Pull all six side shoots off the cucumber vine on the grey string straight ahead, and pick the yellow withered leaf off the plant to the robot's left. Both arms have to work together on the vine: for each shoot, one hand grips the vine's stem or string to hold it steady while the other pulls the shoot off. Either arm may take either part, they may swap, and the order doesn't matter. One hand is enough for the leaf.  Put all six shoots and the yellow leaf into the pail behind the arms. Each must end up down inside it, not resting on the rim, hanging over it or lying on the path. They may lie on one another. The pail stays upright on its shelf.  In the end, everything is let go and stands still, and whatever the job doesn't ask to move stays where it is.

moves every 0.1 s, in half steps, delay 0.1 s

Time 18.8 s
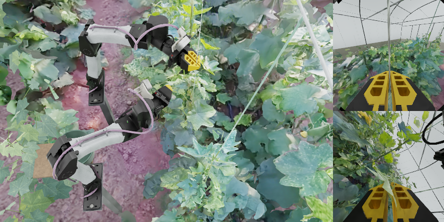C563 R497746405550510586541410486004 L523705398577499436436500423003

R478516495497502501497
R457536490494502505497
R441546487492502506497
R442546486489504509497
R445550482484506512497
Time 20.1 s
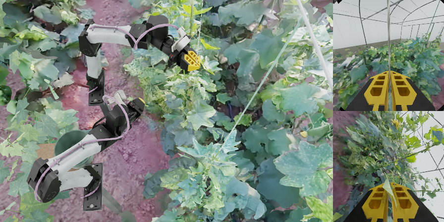C563 R465768400544536583557418506004 L523705398577499436436500423003

R445576474472510521497
R448576473472510521497
R446578470472510521497
R446578470472512521497
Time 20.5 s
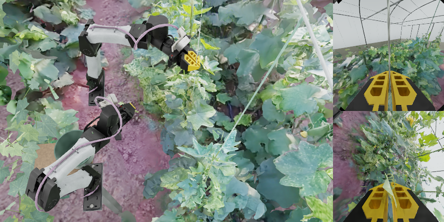C563 R455777398540548578564424514004 L523705398577499436436500423003

R446574470473512519497
R447574468473512519497
R447572468471512518497
R449570469472512516497
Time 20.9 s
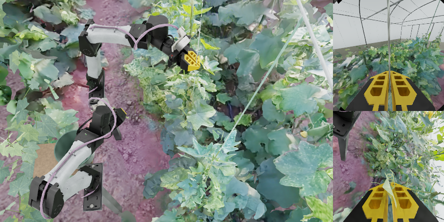C563 R443787395534560573570433522004 L523705398577499436436500423003

R447570468472512516497
R448570467474514517497
R450568465474514515497
R448566467474514515497
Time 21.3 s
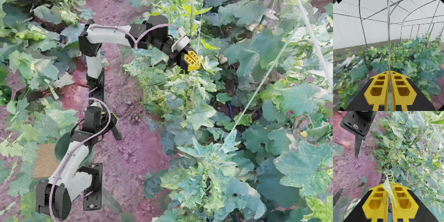C563 R432796393528570566576442530004 L523705398577499436436500423003

R448566467472514514497
R452566468472512514497
R452570468472514514497
R450570467473514512497
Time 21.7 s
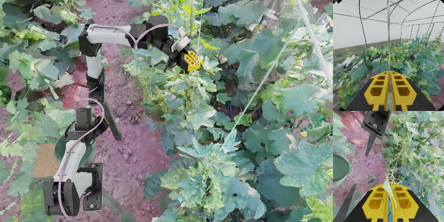C563 R421804390522579558581452535004 L523705398577499436436500423003

R449566469473512512497
R449564469473512512497
R449562469475512513497
R448560471475512511497
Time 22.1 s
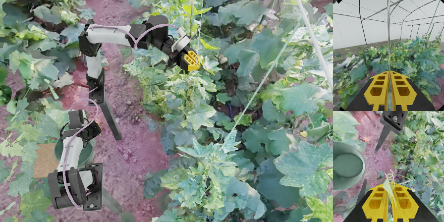C563 R409813387515587548585464539004 L523705398577499436436500423003

R446562470475512511497
R443560474475510511497
R443558475477510514497
R440556479479510514497
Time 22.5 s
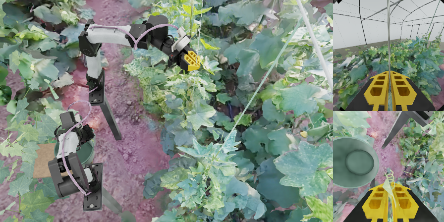C563 R400822383510592537587474542004 L523705398577499436436500423003

R437556482478508516497
R436554484480508517497
R433552487480506517497
R430548490482506517497
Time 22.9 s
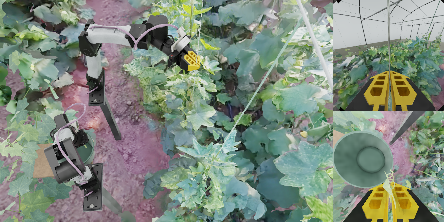C563 R390831379504597526590485542004 L523705398577499436436500423003

R431544493484506518497
R448528500489506513497
R455522502493504510497
R460520502494504506497
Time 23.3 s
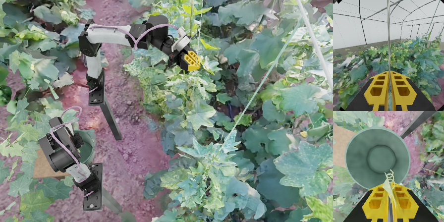C563 R381837377497598519591495541004 L523705398577499436436500423003

R463524499492502504497
R470522497493502502497
R477518499
R481516500
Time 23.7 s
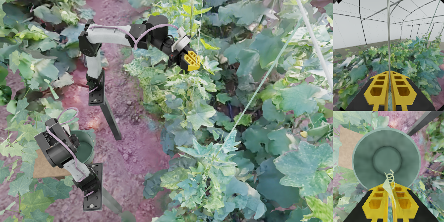C563 R376840376494598517591498541004 L523705398577499436436500423003

R483514501496500499497
R485516500
R485516500494500498497
R487514500494500498497
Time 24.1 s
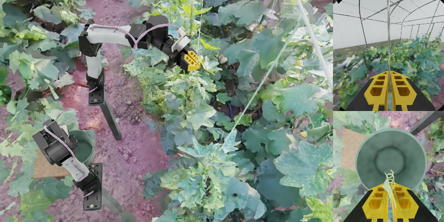C563 R373842376493598517592500540004 L523705398577499436436500423003

R492510499
R496508501
R501508498
R503508499495498496497
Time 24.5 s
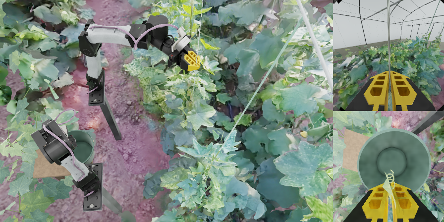C563 R372842376492598517592501540004 L523705398577499436436500423003

R503508499495498494497
R503508499495498494497
R505506497495498494497
R506504495
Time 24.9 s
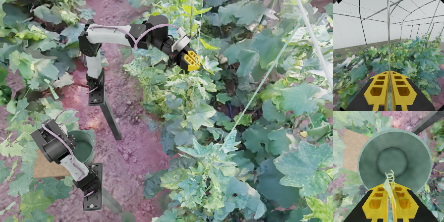C563 R372843377492598516592501540004 L523705398577499436436500423003

R506502495
R506502495
hold
hold
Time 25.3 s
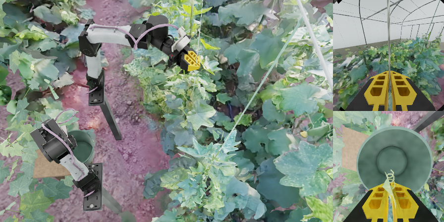C563 R372843376493599514592500540004 L523705398577499436436500423003

hold
hold
hold
R492528504
R488558505
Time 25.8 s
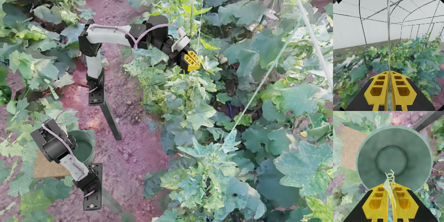C563 R372844376494599514591500540004 L523705398577499436436500423003

R487558506
R483562514505502504497
R479564521510502507497
R482556517508502507497
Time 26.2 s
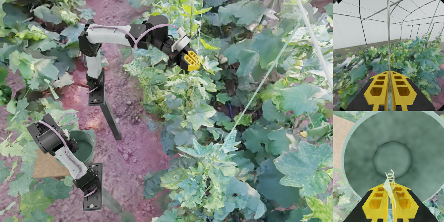C563 R372856375496599510591499542004 L523705398577499436436500423003

R487560515508504507497
R486564519510504509497
R486554517508504507497
R489552515508504507497
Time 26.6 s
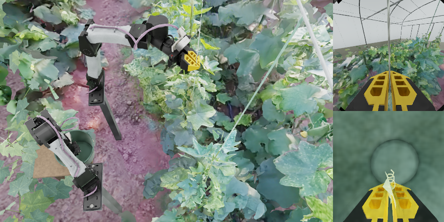C563 R372865374496599510591499542004 L523705398577499436436500423003

R483544520510504507497
R486530519510504507527
R492516512506504506527
R493500510507504504519
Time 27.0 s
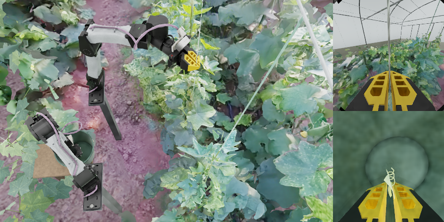C563 R371873376495599512591500542029 L523705398577499436436500423003

R496498507505504504500
R499500504
hold
R502462501
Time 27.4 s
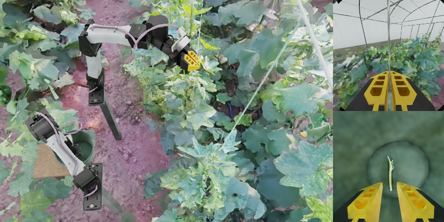C563 R370873377493599514591501541029 L523705398577499436436500423003

R504422499
R508388496
R509372499
R532384479
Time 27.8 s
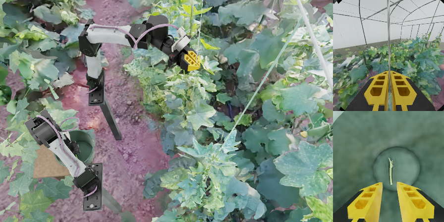C563 R368858379489598518591502541029 L523705398577499436436500423003

R558398456490500491500
R579412437487500488500
R588416436487500489500
R569448449488498490500
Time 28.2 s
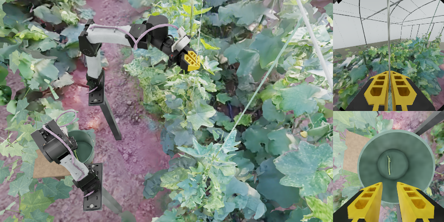C563 R374841375490598519592502540029 L523705398577499436436500423003

R546478460488498490500
R526502471488496492500
R518506476490496493500
R513502485493498496500
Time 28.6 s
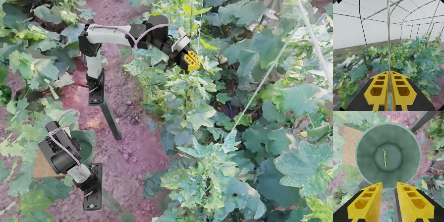C563 R379837372492598517592500540029 L523705398577499436436500423003

R510502488
R507500492
R506500495
hold
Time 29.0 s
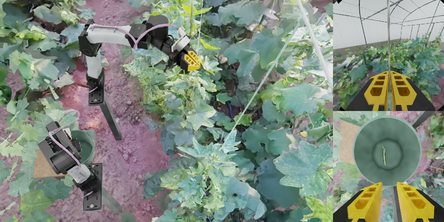C563 R380838370494599514591500540029 L523705398577499436436500423003

hold
R497498503
R497498503
R497498503
R497498503
R497498503
R497498503
R497498503
R498496508503500503500
R502492526507500504500
R509486551515502505500
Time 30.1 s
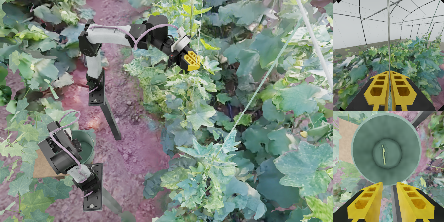C563 R381838371494599514592500540029 L523705398577499436436500423003

R519478579523502505500
R530466610534502507500
R546450639545502504500
R568434660555502499500
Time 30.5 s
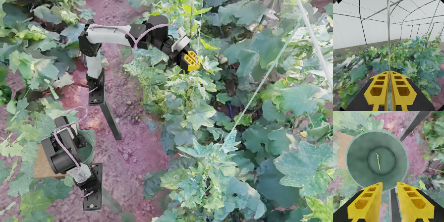C563 R387835382492597525594499534029 L523705398577499436436500423003

R598420672562500490500
R632406672566502479500
R667390662567504467500
R695374644567508454500
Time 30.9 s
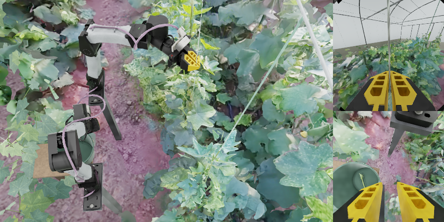C563 R408825405500587550596486524029 L523705398577499436436500423003

R723360617565512441500
R657390581547506452500
R666380557541508444500
R688368535537514436500
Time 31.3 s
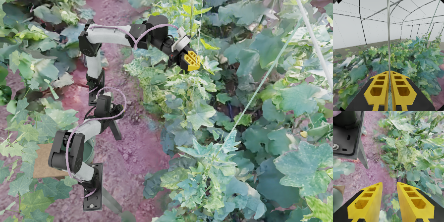C563 R437812417523571567591461510029 L523705398577499436436500423003

R737346506536524426500
R675370505530518440500
R659366488524518436500
R653364467517518434500
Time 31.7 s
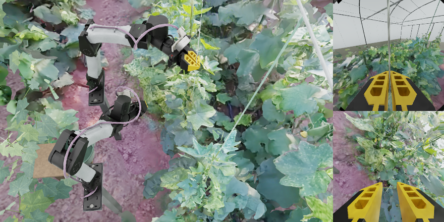C563 R468798414549553569577437494029 L523705398577499436436500423003

R679354438514528429500
R671348424512530430500
R631360433508524435500
R594380448505518445500
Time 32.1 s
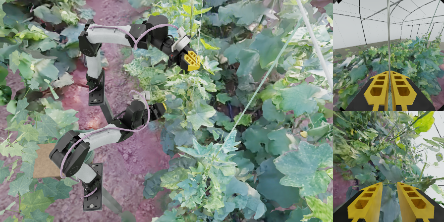C563 R495784401572536560555418482029 L523705398577499436436500423003

R560404469505512458500
R535424490507508471500
R518438502509504480500
R513446504509504484500
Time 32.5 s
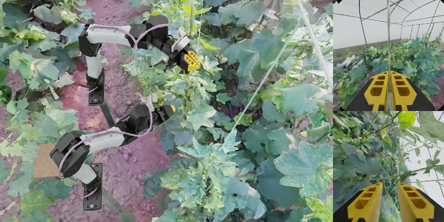C563 R501778397578528556544412482029 L523705398577499436436500423003

R513448504509504484500
R513450504511504487500
R511450504511504487500
R510456503510502488500
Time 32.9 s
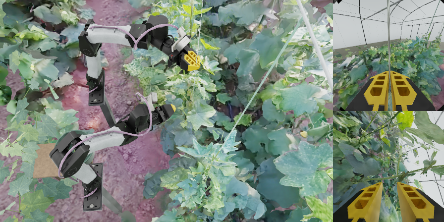C563 R502776397579525556542411481029 L523705398577499436436500423003

R506472502507502492500
R502486501
hold
hold
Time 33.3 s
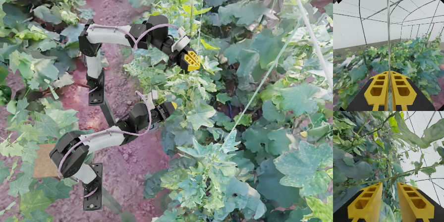C563 R503772397580520556538410477029 L523705398577499436436500423003

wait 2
R518520516499498504507
R538536531498498508507
R554542542498498508500
R557550544497498510500
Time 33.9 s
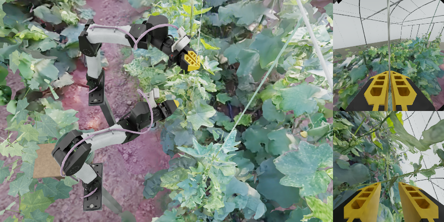C563 R508772401581520556538410477035 L523705398577499436436500423003

R555544539498498508500
R555534539500496506500
R544530533500496506500
R534534525498496506500
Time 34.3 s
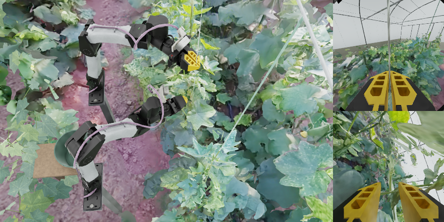C563 R516775407581520556538410477035 L523705398577499436436500423003

R518534516498496508465
R510534509498496508465
R505534506498496508485
R505530504498498506500
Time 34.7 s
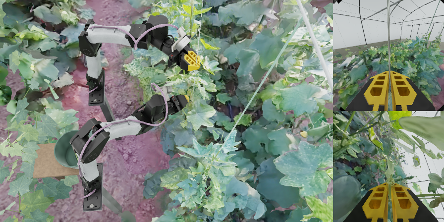C563 R518775408580521556539411478004 L523705398577499436436500423003

R505528504498498506500
R505530504498498506500
R505528504498498506497
R505528504498498506497
R501524509498498506497
R496520513498498506497
R488512524498498506497
R479506533496498505497
R457490530
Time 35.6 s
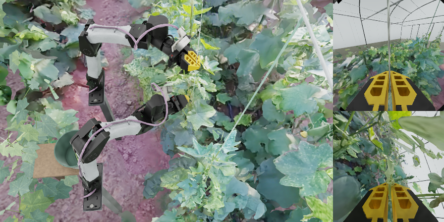C563 R518775408581522555539411477004 L523705398577499436436500423003

R433476527499496504497
R413462523499494504497
R408452504
R437472488
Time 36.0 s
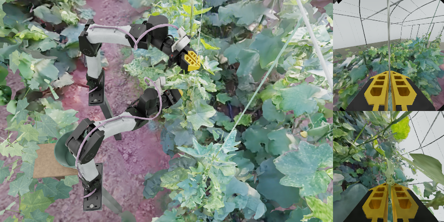C563 R508768414578520559539411478004 L523705398577499436436500423003

R465502485496504507497
R486530485491506510497
R489542488490504512497
R489536488491504510497
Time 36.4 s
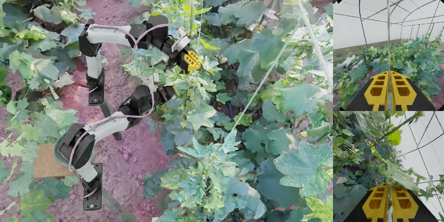C563 R505764414579519558538411477004 L523705398577499436436500423003

R488532490493502508497
R490524493494502506497
R490508497
R494494500
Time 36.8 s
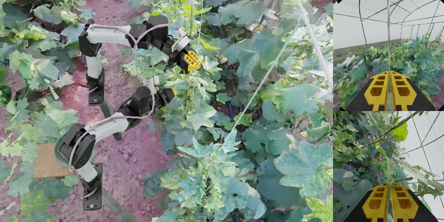C563 R504770412579525556542411480004 L523705398577499436436500423003

R496490501
R498490499
R500494500
hold
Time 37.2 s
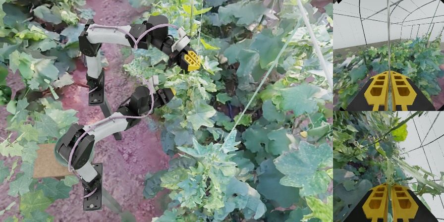C563 R503768412579524556541411479004 L523705398577499436436500423003

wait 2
R475514494499498504497
R449530488495498509497
R433540485492498512497
R431542484491498516497
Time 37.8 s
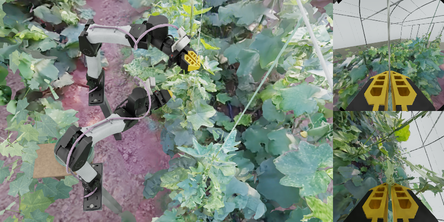C563 R496772411577527557545412482004 L523705398577499436436500423003

R433548479490500520497
R436554477486500523497
R434558477484500524497
R432562476484500524497
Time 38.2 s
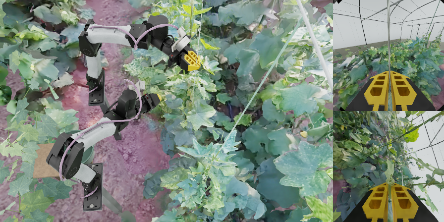C563 R485777409573536558552416487004 L523705398577499436436500423003

R433564474484502524497
R431566472482502524497
R431564472481502526497
R433562472482502524497
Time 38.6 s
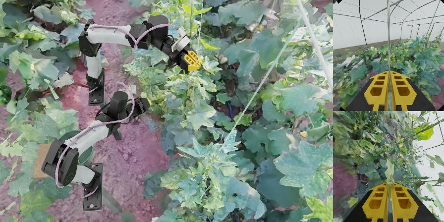C563 R473784406568548556561421493004 L523705398577499436436500423003

R431562472482502524497
R430566469481502526497
R433564468482502524497
R431564467482504524497
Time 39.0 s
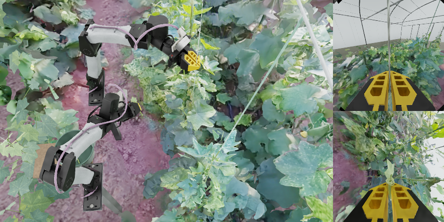C563 R461791403561558554570428500004 L523705398577499436436500423003

R429564467482504524497
R433562468482504524497
R433562466480504523497
R431562465480504523497
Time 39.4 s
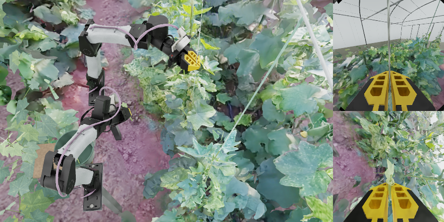C563 R449799400553568551577436505004 L523705398577499436436500423003

R431560465480504523497
R432560464480504523497
R432560462480504523497
R434560462480504523497
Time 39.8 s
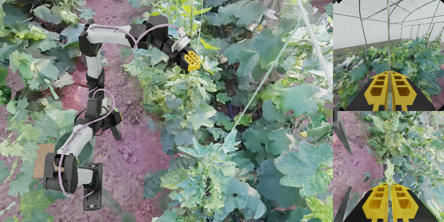C563 R437805398544576547583445510004 L523705398577499436436500423003

R432562464480504523497
R427566464478504524497
R427568464478502524497
R428570462475502526497
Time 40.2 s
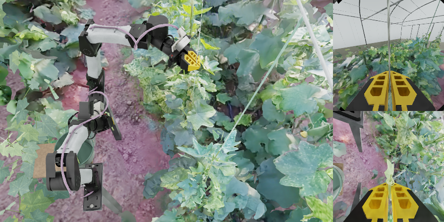C563 R426812395536583543588455514004 L523705398577499436436500423003

R427568460475502526497
R428566462478502524497
R426566462476502524497
R426566462476502524497
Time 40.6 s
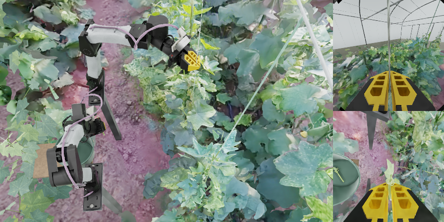C563 R415819392527588538592464518004 L523705398577499436436500423003

R427564464476502524497
R428562462478502524497
R426562464478502524497
R427560466480502523497
